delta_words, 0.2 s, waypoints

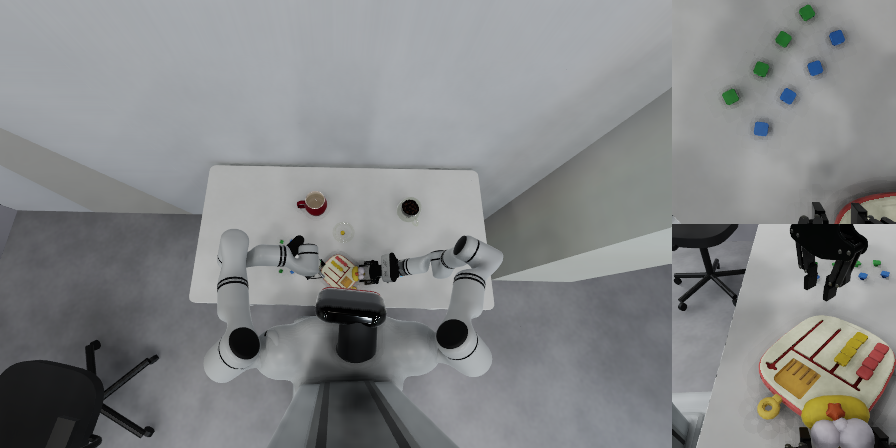R 103 1239 192, -70 71 1, 1 0 100, 52. L -83 1210 194, 1 100 0, 75 -1 66, 26. Camera 1264, 0 95 30, 100 0 0

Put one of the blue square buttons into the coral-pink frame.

R tipaway 0 close 6 L left 46 down 3 near 9 cw 4 open 1
